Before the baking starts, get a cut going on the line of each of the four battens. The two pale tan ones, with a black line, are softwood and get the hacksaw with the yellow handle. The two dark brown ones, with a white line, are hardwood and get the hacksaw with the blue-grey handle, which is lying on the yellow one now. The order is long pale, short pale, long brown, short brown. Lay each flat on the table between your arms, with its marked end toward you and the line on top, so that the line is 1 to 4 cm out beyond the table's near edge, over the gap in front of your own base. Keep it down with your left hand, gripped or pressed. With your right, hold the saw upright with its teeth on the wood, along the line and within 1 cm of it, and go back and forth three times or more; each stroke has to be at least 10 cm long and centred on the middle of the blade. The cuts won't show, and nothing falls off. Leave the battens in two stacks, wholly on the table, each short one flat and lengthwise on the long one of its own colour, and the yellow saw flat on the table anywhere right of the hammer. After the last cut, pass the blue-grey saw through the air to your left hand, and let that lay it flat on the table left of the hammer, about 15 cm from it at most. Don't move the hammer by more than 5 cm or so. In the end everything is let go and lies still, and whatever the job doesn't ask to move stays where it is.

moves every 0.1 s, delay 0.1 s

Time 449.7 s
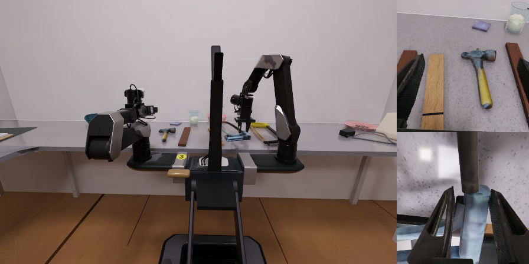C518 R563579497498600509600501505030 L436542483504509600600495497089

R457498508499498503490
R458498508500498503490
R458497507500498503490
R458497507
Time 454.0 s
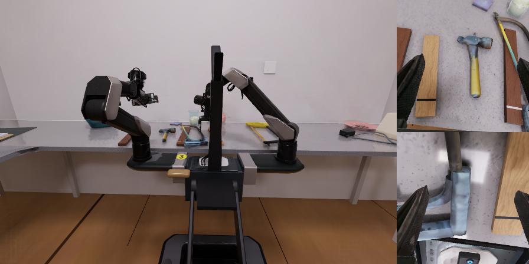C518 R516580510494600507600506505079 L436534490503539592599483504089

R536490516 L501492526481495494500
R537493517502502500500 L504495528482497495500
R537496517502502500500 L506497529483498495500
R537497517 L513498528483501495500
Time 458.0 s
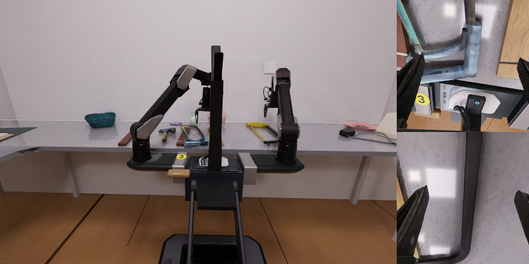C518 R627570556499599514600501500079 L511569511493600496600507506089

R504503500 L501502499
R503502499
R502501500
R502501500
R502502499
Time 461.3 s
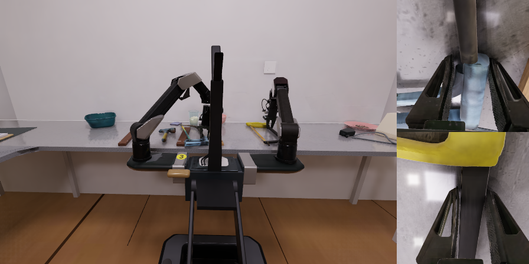C518 R628592561499599515600501500022 L510593508491600499599509506031

hold
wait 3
R500497500 L500492500
R500494500 L500485500
R500486500 L498476500
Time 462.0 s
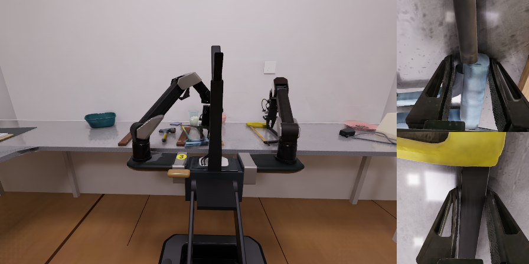C518 R628592561499599514600501500022 L511593508492600498599508506031

R500480500 L496466502
R497473499501502500490 L490461503502501499490
R495470500503503500490 L485461504502502499490
R488472496504506500490 L474467502502502500490
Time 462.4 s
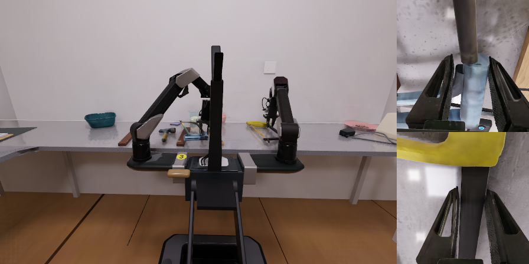C518 R627588560499599511600501498022 L509584507492600497600508504031

R483474492503508500490 L467473503502502500490
R480476489503509499490 L463478503502502500490
R479477489503510499490 L461483502501502500490
R478479488503510500490 L460488502501502499490
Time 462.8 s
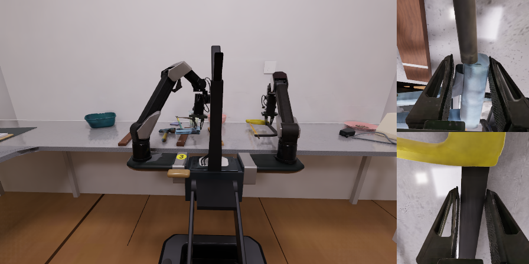C518 R622584555502599510599500485022 L498576508493600497600507500031

R477482487503510500490 L459491501501502500490
R477485487503511500490 L458493502502502500490
R477487486503511500490 L458494501502502500490
R477488486503510500490 L458494501502502500490
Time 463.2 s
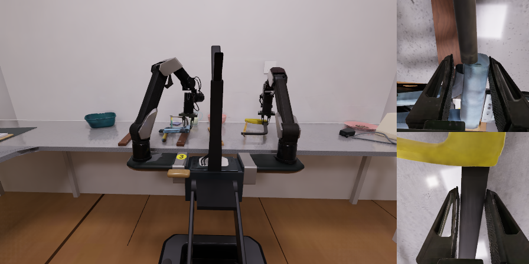C518 R614581548505600509595498468022 L484575508494600498600506495031

R477489487503510500490 L459494501501502500490
R477489487503511500490 L459495502501501500490
R477490487503511500490 L459495502502501500490
R477490486503510501490 L458495501502501500490
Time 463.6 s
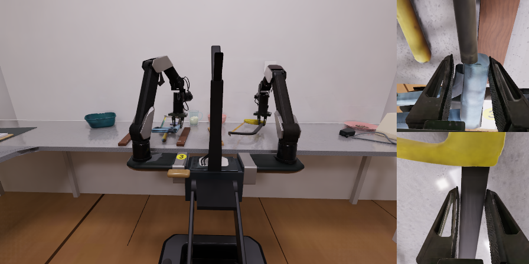C518 R606581541507599507587497452022 L469575508495600497599504490031

R476490487503510501490 L459495500501502500490
R477490487503511500490 L458496501
R476491487503510500490 L459496501502501501490
R476492487503510501490 L459496501502501501490
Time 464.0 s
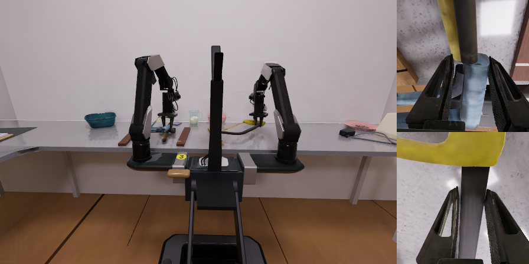C518 R598580534510599506578496437022 L454575508496600497599503485031

R476492487503510501490 L459495501502501500490
R477492487503510500490 L459496502501501500490
R476492486503510501490 L459496503501501501490
R476492486502511501490 L459496503501501501490
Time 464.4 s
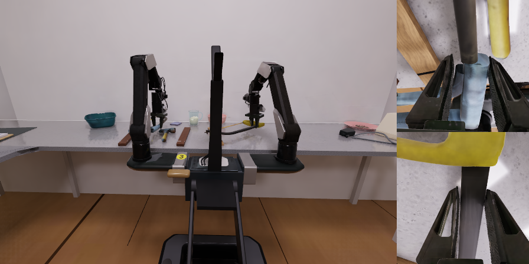C518 R589580528511599504566495425022 L440575508498600497598501480031

R477492487502511501490 L459496504502501501490
R477493486502510501490 L459496504
R477494485502510501490 L459496505502500501490
R476494485501510500490 L459497505501501501490
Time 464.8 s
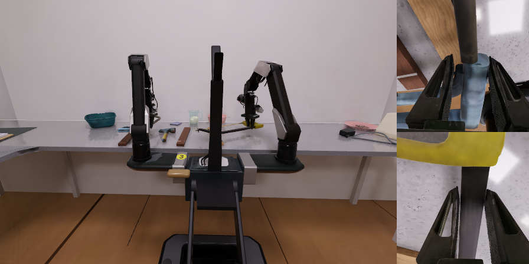C518 R580580521512599502549495413022 L424574509499600498597500475031

R476494485501510500490 L458497505500501501490
R476494485502510501490 L458497504500501501490
R477494485502510501490 L458497504501501501490
R477494484501510501490 L459497504501501501490
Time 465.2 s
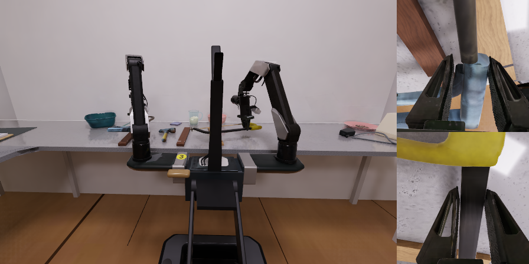C518 R573580515514599499536495407022 L411575510500600498596499471031

R477494485501510501490 L459497504500501501490
R477496485501510501490 L459496504500501501490
R477497485501510501490 L458496504501502501490
R477501485501510501490 L459498504
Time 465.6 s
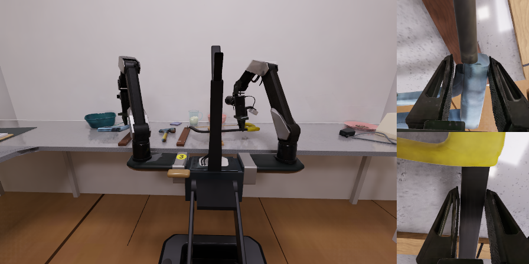C518 R565579509514599498519495402022 L397575511502600498595498467031

R478505485500509501490 L460500503500501502490
R479509485500509501490 L463506503500502501490
R480511486500509501490 L465511503
R482511488500507501490 L469517502500501501490
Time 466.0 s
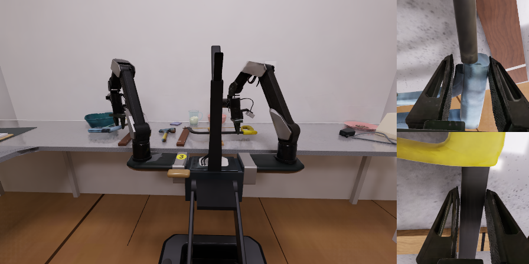C518 R558582502514599495503495400022 L383577512502600498593497464031

R485510490500506501490 L473519502
R490506494501503501490 L481513502
R494505497501501501490 L485510502501501502490
R496505499 L486508502501502502490
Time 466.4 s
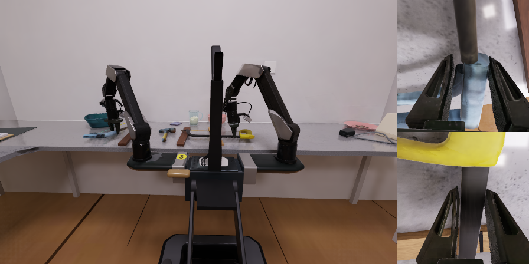C518 R553586499513599494496494400022 L375585513503600497593496463031

R496505500501502501490 L486508502
R498503499 L490505501
R499502500 L492503501
R499502501 L493502502
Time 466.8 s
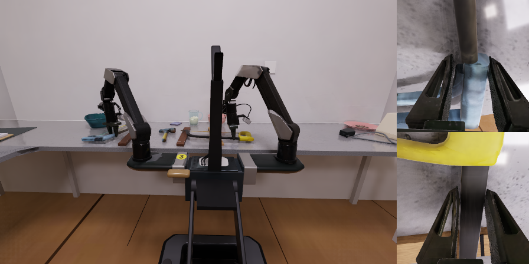C518 R552589498513599494494495400022 L372590513503600497592496462031

R499502501 L494503501
R500502501 L495503500
R500501500 L496501498
R500502501 L497502498
